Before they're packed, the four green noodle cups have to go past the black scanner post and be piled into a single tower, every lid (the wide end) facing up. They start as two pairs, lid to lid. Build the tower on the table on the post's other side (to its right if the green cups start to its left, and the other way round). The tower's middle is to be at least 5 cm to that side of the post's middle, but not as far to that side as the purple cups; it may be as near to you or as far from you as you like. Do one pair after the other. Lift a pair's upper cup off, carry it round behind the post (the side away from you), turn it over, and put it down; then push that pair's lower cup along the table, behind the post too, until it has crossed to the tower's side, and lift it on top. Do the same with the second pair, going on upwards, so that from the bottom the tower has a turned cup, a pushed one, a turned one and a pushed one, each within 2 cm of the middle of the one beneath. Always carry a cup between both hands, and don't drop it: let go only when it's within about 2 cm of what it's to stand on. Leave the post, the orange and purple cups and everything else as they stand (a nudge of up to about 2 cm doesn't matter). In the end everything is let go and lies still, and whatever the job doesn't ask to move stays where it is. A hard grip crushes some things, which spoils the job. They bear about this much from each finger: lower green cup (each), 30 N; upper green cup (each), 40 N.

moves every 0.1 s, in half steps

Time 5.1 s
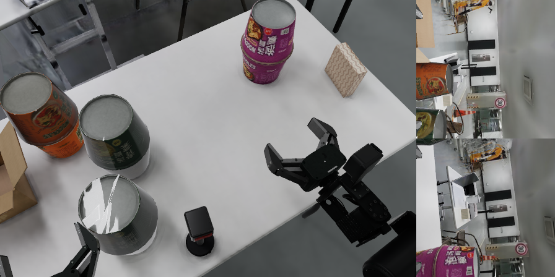C562 R534644332444500583583511555107e611632215 L433631281457487589589507544107e502632159

R482498495498488496481 L503496507491512496481
R465498491493478493481 L506494516482524490481
R457490488494474491486e554496556 L503484517480528491486e412490462
R456488487496474492500e562494569 L505484518477526491500e394484464
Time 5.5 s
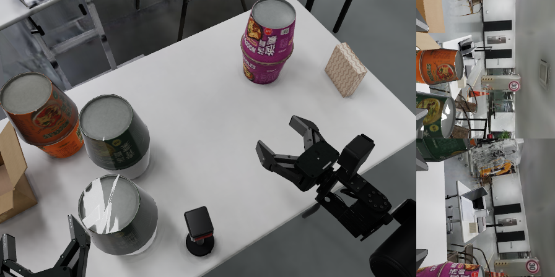C562 R529644331435506576576511564088e616632219 L433632283469499595595504531088e495632155

R456490487496472488500 L511484520475528495500
R454490486495472489500 L513482521477528494500
R457486485497474491500 L505482521477526494500
R459488486495474489500e522492561 L505484521476526496500e412484520
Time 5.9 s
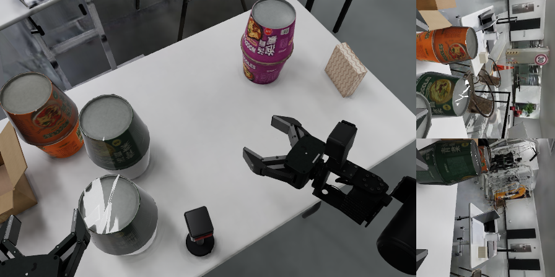C562 R519643327422515560562509578088e622631231 L437631288491521597600501509088e476629155

R459488486495474489500e519492564 L504482519475526498500e409480527
R459488486498474489500 L504486519475526498500
R455488484498474489500 L505484521477526499500
R457488485496474488500 L504488519476524500500
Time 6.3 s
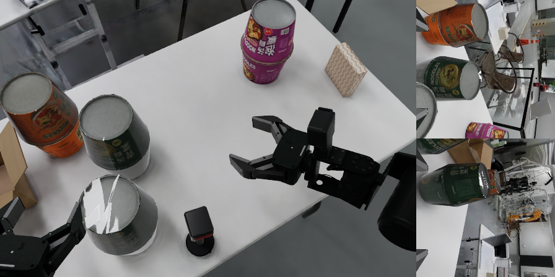C562 R511643324414525544547507588088e624629243 L438629291510539591599499490088e458624162

R457486485496474488500 L505492521474526502500
R457486485499472487500 L505492521474526502500
R458486484499472487500 L504494519473526504500
R459490486499474487500 L506494519472526505500
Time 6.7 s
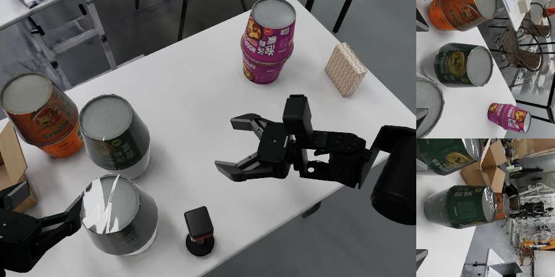C562 R503641320410534526530506595088e621628255 L440629294525556579596496472088e443615173

R459490486499474487500 L506496516474528506500
R460490485500472486500 L506496516476528508500
R460490485502472487500 L503500514476528510500
R459490486502472487500 L503500514478528511500
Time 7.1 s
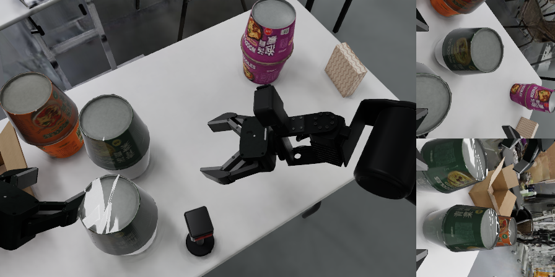C562 R495640316410543508511505599088e616624268 L442629297537570561588494453088e432602184

R460492485503470485500 L501502513479528513500
R460490487503470485500 L502502511481530514500
R460492487503472485500 L500502507484532513500
R460492487505472486500 L499504504485532514500
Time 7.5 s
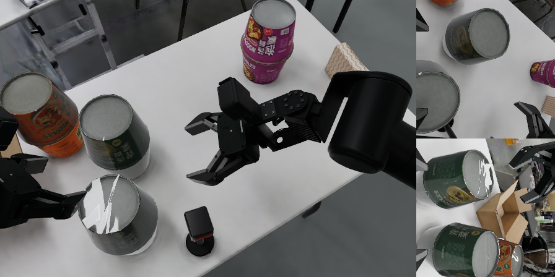C562 R487639312415552489490504599088e608618280 L443630298542580542576494436088e427592194

R459490482506470487500 L496506502487532515500
R461492483506470487500 L499506502488534514500
R462492484506470487500 L498508499492534512500
R464492485506470487500 L497508498495534511500
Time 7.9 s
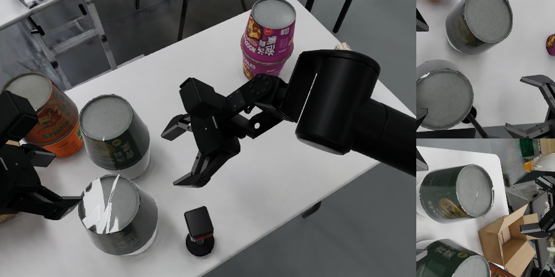C562 R480638308424560474469503595088e598611289 L442631298543587526559495419088e426587200

R466492486508472488500 L495510494496536509500
R466492486508472491500 L496510492497538508500
R469494486507472493500 L492512487499536504500
R473496486507474493500 L492512487501534503500
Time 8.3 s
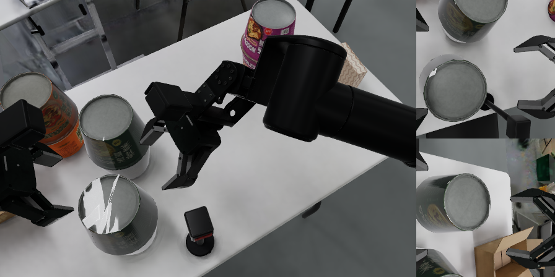C562 R474637305435566462451501587088e589604294 L441633295544589514535497406088e426585202

R483498493504484493500 L494508491502520501500
R485498494503486495500 L496508492503520499500
R486498493505484496500 L495508487501526498500
R486498493505484496500 L492510487501522498500
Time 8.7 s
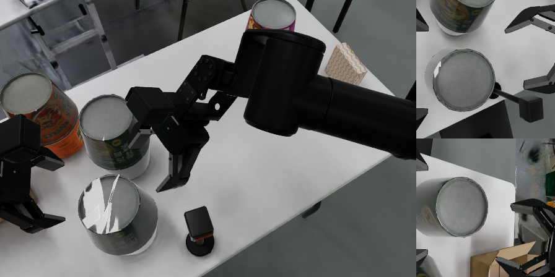C562 R471636303442569457441501581088e583600296 L440634293546588508519498402088e427585203

R489498495504486498500 L494508491501518498500e498488506
R489500495504488498500 L493508488502518497500e497486508
R490500493502488497500 L489508488502518497500
R490500493502488497500 L489508488501516498500
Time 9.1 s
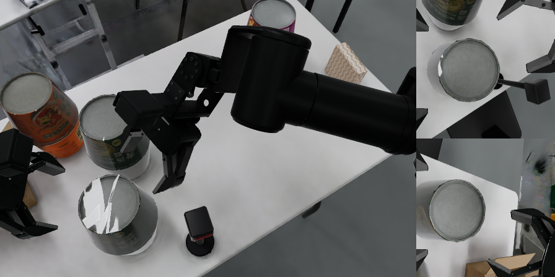C562 R469636302447571454434500575088e579598297 L439636291549587503506500400088e427584204

R494500498501494498500 L497504493501510498500
hold
hold
hold
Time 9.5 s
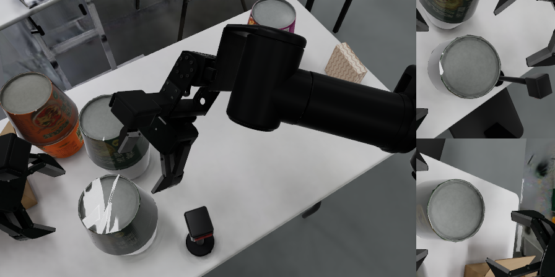C562 R469636302448571453433500574088e577597297 L439636290549587502503501400088e427585205

hold
R494524498 L507528500500504500500
R489548498499502502500 L514558500500508500500
R492566494499504502500 L517576500497510501500
R495570494498504499500 L514576500497510501500
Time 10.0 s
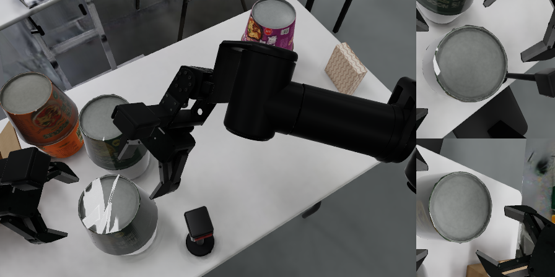C562 R467645302447571454434499575088e576600294 L441647290549587499497500400088e430588208

R500574493498504499500 L508572503500508500500
R506574492 L503570502500506500500
R511570491 L498558503
R513560492 L497546505
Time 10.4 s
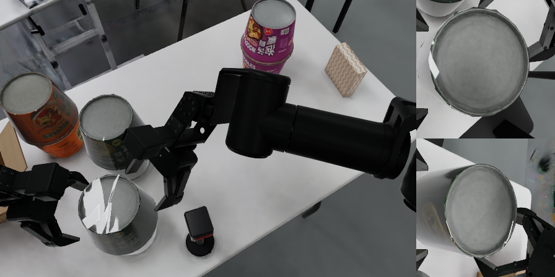C562 R468658301446571454435499576088e575605291 L442659291549587497493501400088e434592213

R493540486e490504493 L514530507
R472524481e473496494 L534520506e502500501
R470502484500500500486 L534504506500502500486e497494498
R481490492500502500486 L516494501499502502486
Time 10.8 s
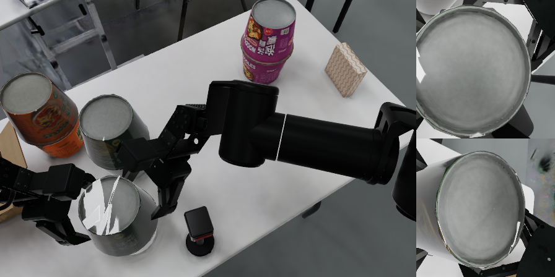C562 R465662298446571454436501576085e572605290 L445662292549587497494500400085e435592214

R486490495502494501488 L514492505500508500488
R487492494501486503491 L518496505501518498491
R492470502505490506492 L525476512507514497492
R497450508512498508494 L535456519512508496495
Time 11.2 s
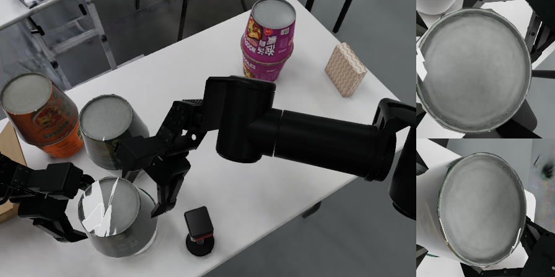C562 R465661299449572453432500573080e572603291 L445660292547588495489500401079e435591215

R507438522522500515494e554482532 L548444533526508494500
R516438533530500520494e570482533 L558446547536510493500
R511460520522498515504 L549468531523508494500
R496478499506498509500 L535486512509506494506
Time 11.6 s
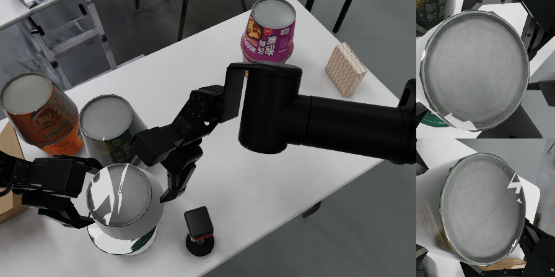C562 R469654304444574463432484572080e581601295 L449652298548587508487516402079e432590211

R487486491501498506500 L527496504503506495500
R487486491 L525496505503506495500
R487486494 L525494505503506495500
R487486494 L525494505502504497500
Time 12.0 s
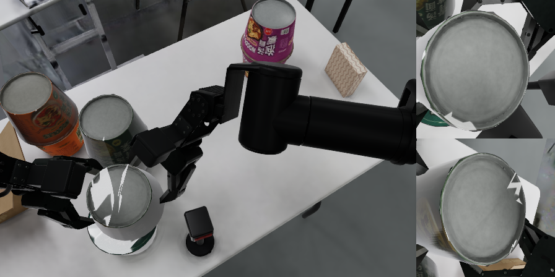C562 R469654304444574463432484572080e581601295 L449652298548587508487516402079e432590211

R487486494 L525494505502504497500
R487486494 L525494505503504495500
R487486494 L525496505503506495500
R487486494 L525496505503506495500
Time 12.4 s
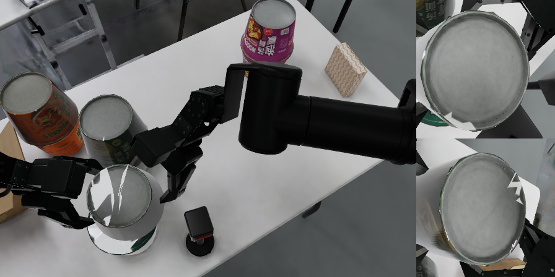C562 R469654304444574463432484572080e582601296 L449652298548587508487516402079e432590211

R487486494 L525494505503504495500
R487486494 L525496505502504497500
R500478510515498513500 L540486523518506495500
R515468525530498520500 L555478540533510494500
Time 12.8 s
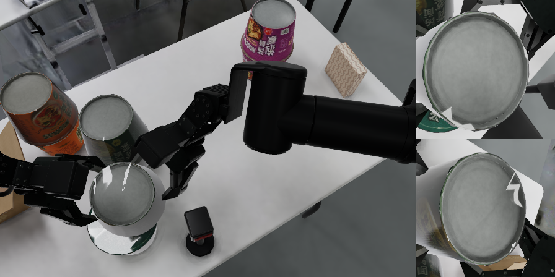C562 R471653307441575469433476570080e585601296 L451651300548586514487523404079e431590210

R521466526533498522500 L562476540541512494500
R520470521533496522500 L560480536539512495500
R519474518534494521500 L559482530539514495500
R519476515534492521500 L559484530539514495500
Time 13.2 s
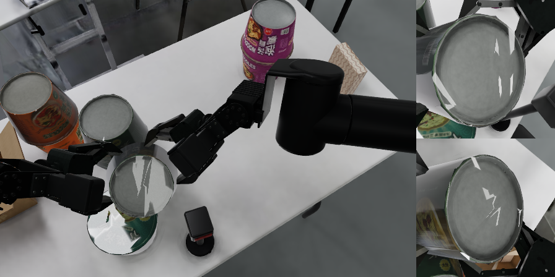C562 R477649314432572487437452560080e597600297 L458648308550580535482548414079e431592207

R518478510534492521500 L558486525538514497500
R517480507533492520500 L557488522537514499500
R516482501533490520500 L555490518537514499500
R514484500533488520500 L555490515537516499500
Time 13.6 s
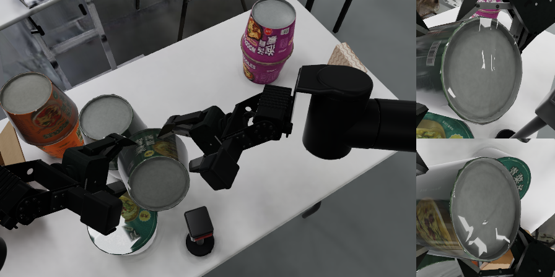C562 R482648320425566502441431543079e607599297 L464647313551569551476569431079e431594204

R517486497531486521500 L557492512537516499500
R517488497533484520500 L557494512537518499500
R519490494531484519500 L559496509534520499500
R519492494531484519500 L559496509534520499500
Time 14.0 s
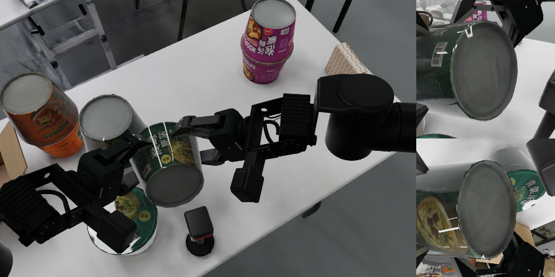C562 R488647322417555510448417519079e615597296 L470647316555556562468583454079e432597203

R523492491529480517500 L562496508534520499500e517526504
R524494490529478517500 L563498507533522501500
R524496492529478515500e524498492 L566498506532524503500
R524496492527478514500e520498492 L567498504532524503500
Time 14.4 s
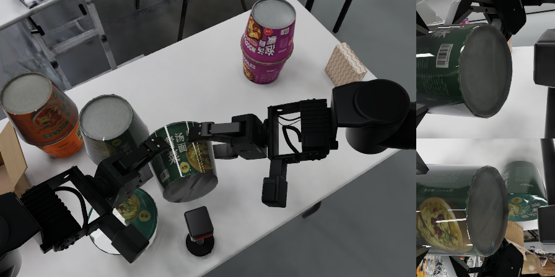C562 R494648323411545509455411493079e621596295 L478647318561544566459589479079e435600205

R525496495527476514500 L569498506531526504500
R525498495528474512500 L570500504530526506500
R525498495528474509500 L569500506529528507500
R526496494526474508500 L569498506528528509500
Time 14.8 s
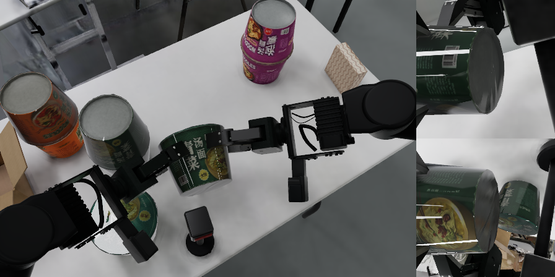C562 R501650324408539502463413467079e624593295 L486649319568535564451587505079e437601208

R525496495527474506500 L568498507527528511500
R526496494528472502500 L563498507525528512500
R524496492527472499500 L560498507525528512500
R523496494526474498500 L558496508526528515500
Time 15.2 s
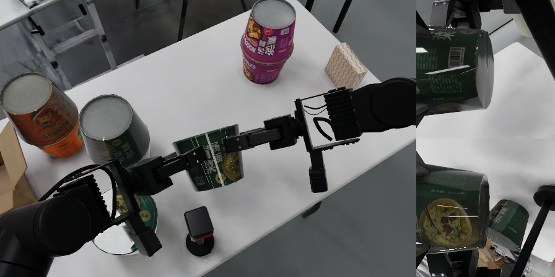C562 R509651325409541494469423443079e626590295 L493651321574534557443577528079e440601214

R525498495527474496500 L557500505525528517500
R524498497528474495500 L557500505525528517500
R524500500527476492500 L559502506524526519500
R523500501528478490500 L558504508523524520500
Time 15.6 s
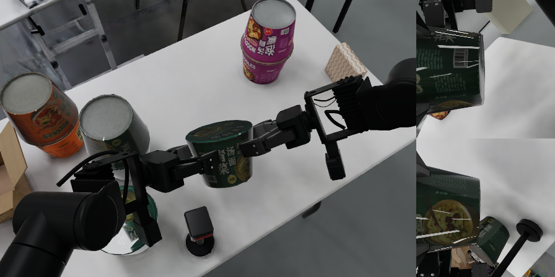C562 R517655327414550489474440425078e628586296 L500654323577538551437561549078e442600218

R523502501528478487500 L559504509520524523500
R526504501526480486500 L561506510518524524500
R528506505526480486500 L563508514516522526500
R530508506527482485500 L566510513518522527500
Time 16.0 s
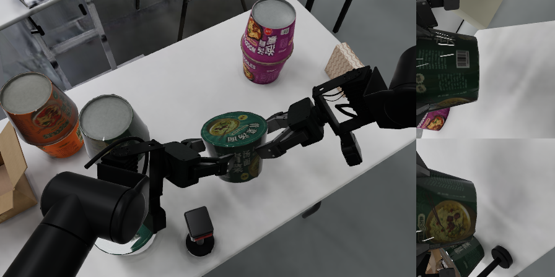C562 R525659330423564491478460411078e630582297 L507659325574549546434541563078e446598224

R532510507527484482500 L566512516517520528500
R535512509527484482500 L571516517513518531500
R537518510527486482500 L574518519512514532500
R537520510525488481500 L574520519512512532500
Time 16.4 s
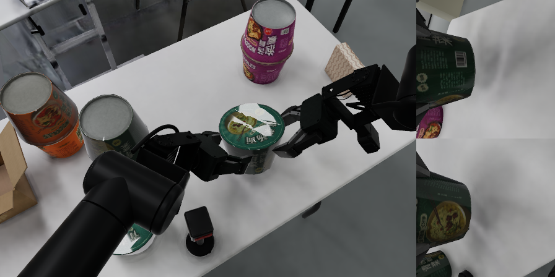C562 R536664335436577499481483403077e632579296 L515665329563563545432518571078e452597232

R536524508522490481500 L574522516509512530500
R529522507519492486500 L569520516506510526500
R514514500513494492500 L557510512506506516500
R501514496507496497500 L546510507503506509500
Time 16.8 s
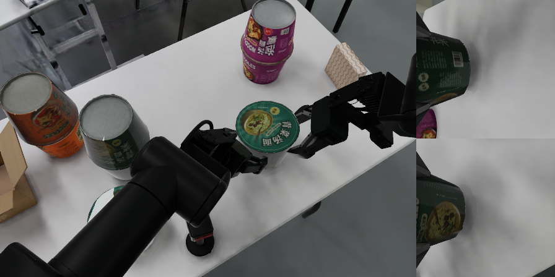C562 R545670339446584508482498402077e634579295 L523671332552572545432503573078e460596238

R493514493506494499500 L538514504503504507500
R493516493503494499500 L538514504502504504500
R487512491502496501500e497516498 L535508502
R482510488e495518497 L532506500
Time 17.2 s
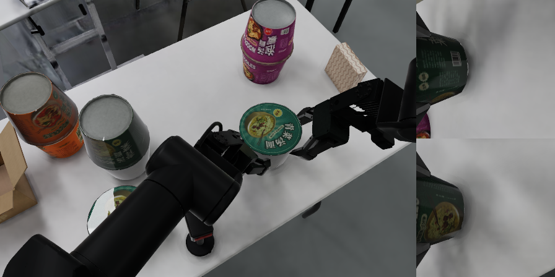C562 R547674339448585511482502402076e634580295 L524675333549575546431500573077e464597240

R480508487498496506500 L527504499502504497500
R479508488498496506500 L527504499502506497500
R479508488498496503500 L527504499502506497500
R477510487 L527506496502504497500
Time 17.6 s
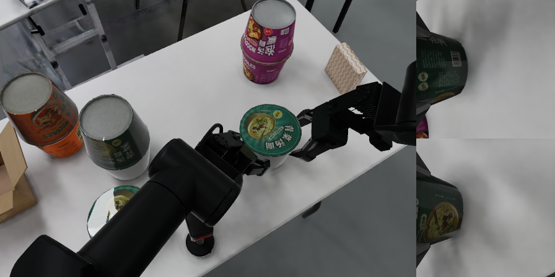C562 R547677340448585511482502402076e633582295 L525677334548574546432499573077e465597240

R477508484497496505500 L528506495
R480502484498496506500 L528502495501504496500
R480498484498496506500 L526498494501504496500
R480498484498496503500 L525494495501504496500
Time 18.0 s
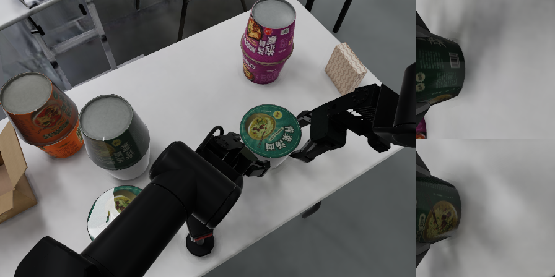C562 R547678340448585511482502402076e633583295 L525678334548574546431499573077e466598240

R480496484498496503500 L525494495501504496500
R480496484498496503500 L525494495501506496500
R480496484497496505500 L525494495501506496500
R480496484497496505500 L525494495
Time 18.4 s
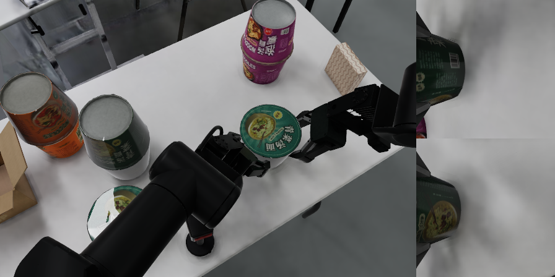C562 R547678340448585511482502402076e633583295 L525679334549574546432499573077e465598240

R480496484497496505500 L525494495
R480496484498496503500 L525494495
R505496489498488503514 L501494484499510497514
R532496493497482505512 L476494474499518497511
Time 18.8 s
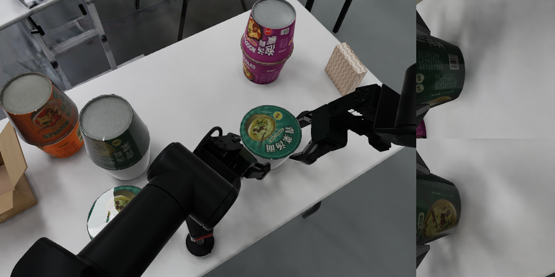C562 R548677338446584507488500401084e634582294 L525678332552574543435501576084e464598239

R537498491499494504508 L451484479501510503507
R536504490502508501500 L430476489500496510500
R517506471499508502500 L435470489499492512500
R516504472499508504500 L436470488499490512500
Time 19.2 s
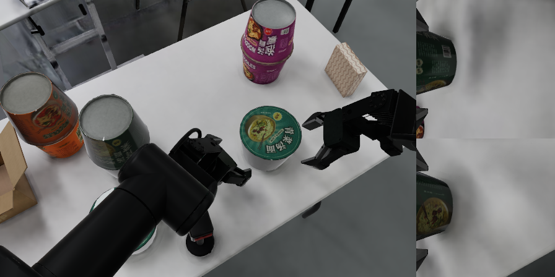C562 R553677336445583509485501401088e639581291 L512675328546577544434497575088e454594236

R515504471499508504500 L435472485502490511500
R516504472499508504500 L436476481503490509500
R510504471499508504500 L435480475502488508500
R509504472499508504500 L436482473502488508500
